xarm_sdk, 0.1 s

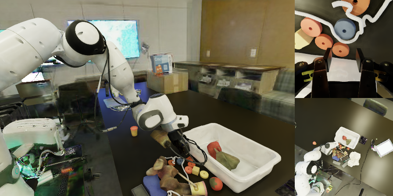R 673 67 44, 34 -15 -93, -3 99 -17, 45. Camera 290 -446 557, 35 88 -31, 92 -38 -6
arm.set_servo_cartesian([673.1, 67.3, 44.2, -169.6, 19.1, -175.0])
arm.set_gripper_position(432)

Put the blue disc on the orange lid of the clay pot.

arm.set_servo_cartesian([678.5, 65.8, 30.2, -169.4, 19.0, -174.7])
arm.set_gripper_position(426)
